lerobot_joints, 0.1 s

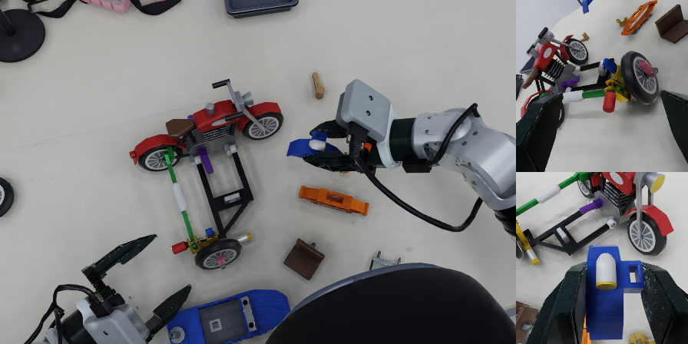R joints -26 -48 8 -22 38 54 38, 294 -84 102, 40 74 -54, 85 -52 -9, 34. L joints 1 73 -36 6 -14 -57 -13, 203 131 79, 44 -88 -20, -80 -28 -53, 74. Camera 76 54 684, 33 -10 -94, -28 -96 0
{"right_j1.pos": -25.5, "right_j2.pos": -48.0, "right_j3.pos": 8.1, "right_j4.pos": -21.5, "right_j5.pos": 38.2, "right_j6.pos": 54.2, "right_j7.pos": 38.3, "right_grip.pos": 42, "left_j1.pos": 1.1, "left_j2.pos": 73.0, "left_j3.pos": -35.8, "left_j4.pos": 5.7, "left_j5.pos": -14.3, "left_j6.pos": -57.4, "left_j7.pos": -13.2, "left_grip.pos": 90}

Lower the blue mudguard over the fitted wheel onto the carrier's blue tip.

{"right_j1.pos": -28.8, "right_j2.pos": -45.3, "right_j3.pos": 11.3, "right_j4.pos": -24.9, "right_j5.pos": 39.8, "right_j6.pos": 58.4, "right_j7.pos": 36.8, "right_grip.pos": 28, "left_j1.pos": 1.0, "left_j2.pos": 72.9, "left_j3.pos": -35.8, "left_j4.pos": 5.7, "left_j5.pos": -14.3, "left_j6.pos": -57.6, "left_j7.pos": -13.4, "left_grip.pos": 90}
